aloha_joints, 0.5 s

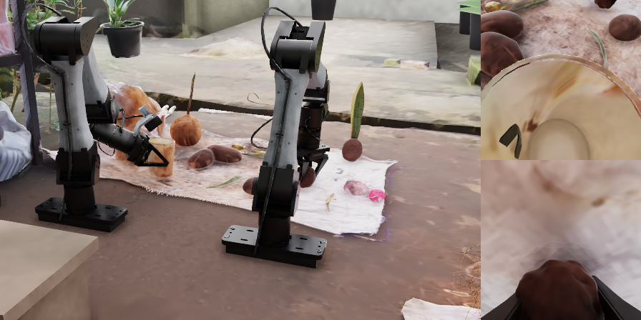R joints 0 117 78 -54 -2 -55, 357 -210 17, -4 4 -100, 82 -57 -6, 45. L joints 16 85 26 -8 56 59, 271 154 58, 44 -74 -51, -83 -55 7, 65. Camera -894 -436 524, 90 29 -34, 31 -95 1
[0.285, 1.488, 0.457, -0.134, 0.985, 1.021, 0.66, 0.004, 2.039, 1.364, -0.941, -0.043, -0.961, 0.45]

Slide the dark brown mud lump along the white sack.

[0.296, 1.612, 0.421, 0.127, 1.087, 0.992, 0.63, 0.008, 2.045, 1.378, -0.886, -0.042, -0.956, 0.43]
